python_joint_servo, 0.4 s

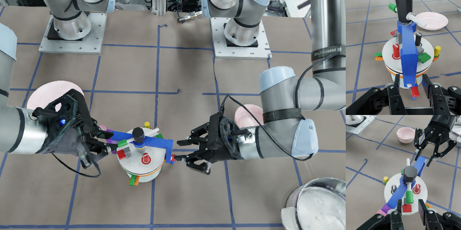R joints 89 -60 67 -79 -56 238, 636 -103 258, -26 57 -78, 91 41 0, 30. L joints -86 -121 -90 -77 39 -248, 620 71 167, -13 -79 -60, -99 17 -1, 40. Camera 876 14 801, -50 5 -86, 1 100 5
right.servo_j([1.551, -1.040, 1.165, -1.380, -0.978, 4.151])
right.gripper.move(0.030)
left.servo_j([-1.509, -2.104, -1.565, -1.344, 0.679, -4.322])
left.gripper.move(0.040)

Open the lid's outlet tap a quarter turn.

left.servo_j([-1.502, -2.099, -1.564, -1.355, 0.681, -4.312])
